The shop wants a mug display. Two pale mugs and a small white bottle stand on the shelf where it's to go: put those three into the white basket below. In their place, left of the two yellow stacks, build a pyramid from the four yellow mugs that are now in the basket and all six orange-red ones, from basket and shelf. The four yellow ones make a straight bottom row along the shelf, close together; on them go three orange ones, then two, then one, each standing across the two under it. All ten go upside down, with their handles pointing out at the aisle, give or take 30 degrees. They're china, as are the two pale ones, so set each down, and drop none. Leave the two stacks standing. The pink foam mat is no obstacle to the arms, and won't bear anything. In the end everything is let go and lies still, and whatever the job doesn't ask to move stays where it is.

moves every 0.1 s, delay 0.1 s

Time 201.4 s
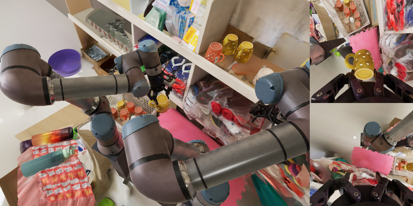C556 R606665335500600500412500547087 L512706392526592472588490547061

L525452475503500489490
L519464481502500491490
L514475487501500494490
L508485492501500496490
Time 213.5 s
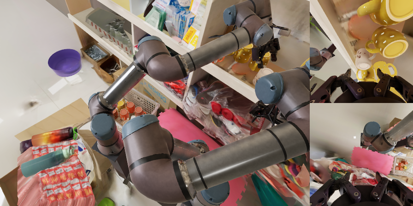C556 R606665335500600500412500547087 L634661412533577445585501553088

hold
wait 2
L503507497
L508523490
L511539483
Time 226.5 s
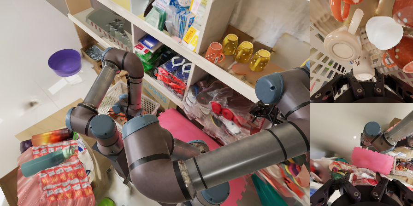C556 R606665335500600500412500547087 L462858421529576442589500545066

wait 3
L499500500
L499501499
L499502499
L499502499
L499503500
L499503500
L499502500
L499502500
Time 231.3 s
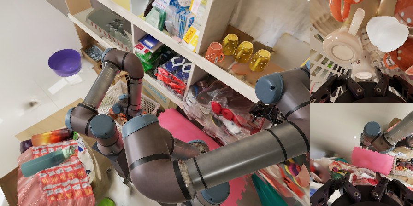C556 R606665335500600500412500547087 L462859420529576442589500545085

L496486516502485509500
L495485520502481512500
L496488518502482511500
L496489519502480512500
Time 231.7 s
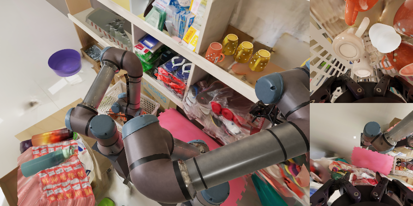C556 R606665335500600500412500547087 L461856423530579446584505554088

L495490519502478512500
L496492516502482510500
L495492517502480511500
L495492519502478512500
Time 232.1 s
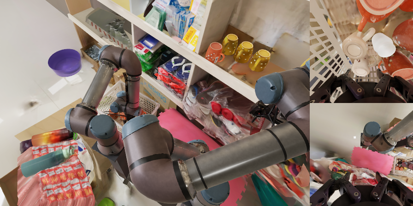C556 R606665335500600500412500547087 L460854428530583452573512567088

L496494516502481510500
L495494517502479510500
L494494518502478511500
L495495515502481509500
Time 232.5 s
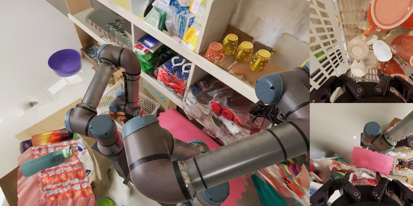C556 R606665335500600500412500547087 L459852432530586459559517579088

L494494517502479509500
L494494519502477510500
L495495516502481508500
L494495517502479509500
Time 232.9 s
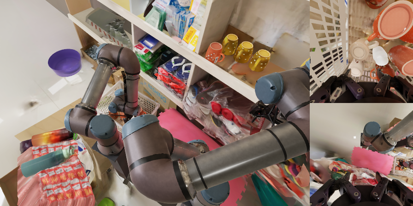C556 R606665335500600500412500547087 L457851435530589465543520588088

L493494518502478509500
L494495515501481508500
L493495517501479508500
L492496518501477509500
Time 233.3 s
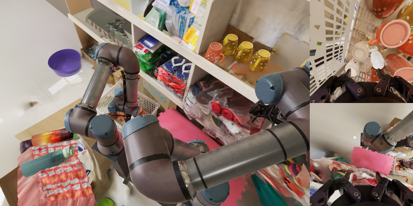C556 R606665335500600500412500547087 L456850439528592471526521594088

L493497516501481508500
L492497517502479508500
L492497518502478509500
L493497516502481507500
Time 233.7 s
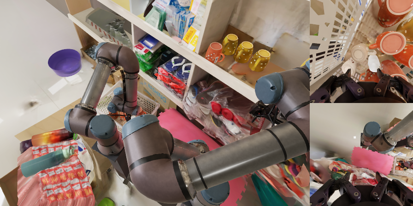C556 R606665335500600500412500547087 L454849443526594477507522597088

L492497517502479508500
L491498518502477508500
L492498516502480507500
L491499517502479508500
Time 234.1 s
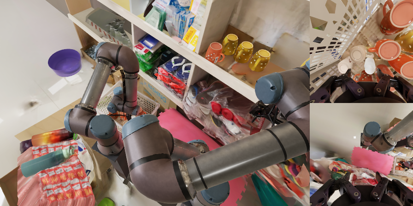C556 R606665335500600500412500547087 L452848447524596483489520597088

L490499518503477508500
L491499516502481507500
L491499517503479507500
L490499519503477507500
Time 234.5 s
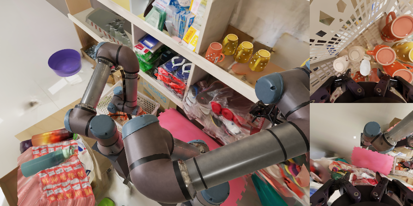C556 R606665335500600500412500547087 L450848451520597488470517594088

L491499516503480506500
L490500518503478507500
L489500519503477507500
L491500517503480506500
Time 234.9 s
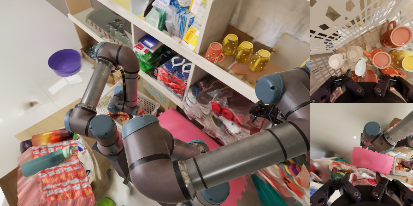C556 R606665335500600500412500547087 L447848455516599494453513587088

L490500518503478506500
L489500519504477506500
L491500516504480505500
L490501517504478506500
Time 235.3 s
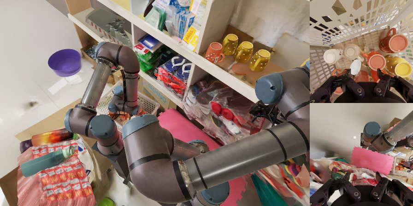C556 R606665335500600500412500547087 L445848459511599499437508578088

L489501517505477506500
L490502514504480505500
L489501516504478505500
L488501517505476505500
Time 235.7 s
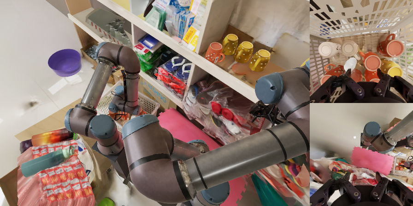C556 R606665335500600500412500547087 L442848463506600504424502565088

L490501514504480504500
L489501515505478504500
L488501516506476504500
L490501513505480503500
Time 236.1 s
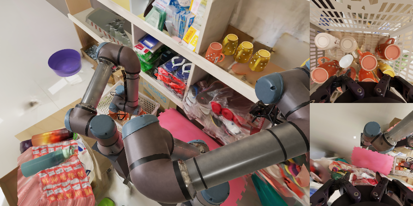C556 R606665335500600500412500547087 L439848467502600508414497550088

L489501514506478503500
L488501515506476503500
L487501517508473502500
L486500518508470502500
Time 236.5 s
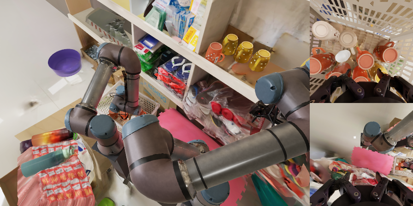C556 R606665335500600500412500547087 L437848470497599513406493533088

L485500518509469502500
L485500518510468502500
L485500518510468501500
L485500517510470501500
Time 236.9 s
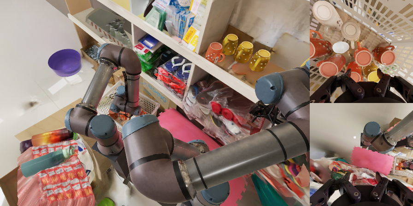C556 R606665335500600500412500547087 L433848475491598519401489507088

L488501513508476501500
L489501512508477500500
L490501511507479500500
L490501510507480500500
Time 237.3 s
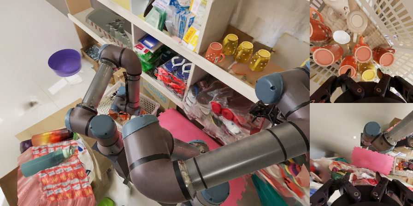C556 R606665335500600500412500547087 L430848478486596523402489486088

L491501510507480500500
L491501509507481500500
L492501509507482499500
L492501508506484499500
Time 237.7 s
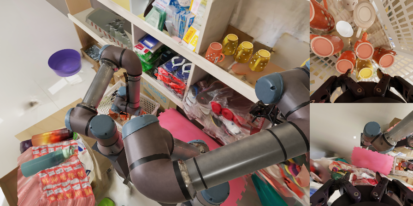C556 R606665335500600500412500547087 L428848481481595526406490467088

L493502507506485499500
L494502506505487499500
L494502506505488500500
L495502505504489500500
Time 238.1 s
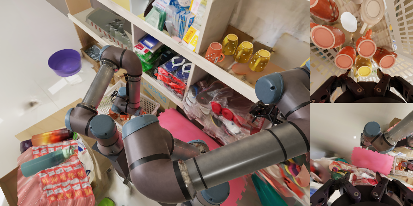C556 R606665335500600500412500547087 L426848482478593529411493455088

L495502505504490500500
L496502504503491500500
L496502503503492499500
L497502503503493499500
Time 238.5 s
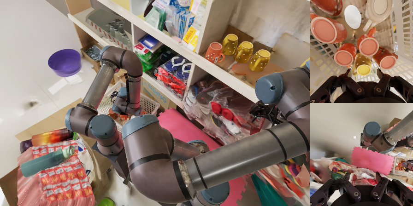C556 R606665335500600500412500547087 L425848484476592530415495447088

L497502503502493499500
L497501503503493500500
L496501503502493500500
L496502502502493500500
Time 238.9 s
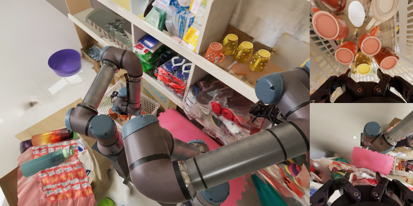C556 R606665335500600500412500547087 L424848485475592531418497442088

L497502502502494500500
L497502502502494500500
L497502502503494500500
L497502502503493499500
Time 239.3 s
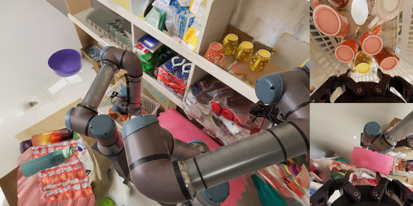C556 R606665335500600500412500547087 L423848485473591531421498438088

L497502502502494499500
L498502502502496499500
L498502501
L498501500
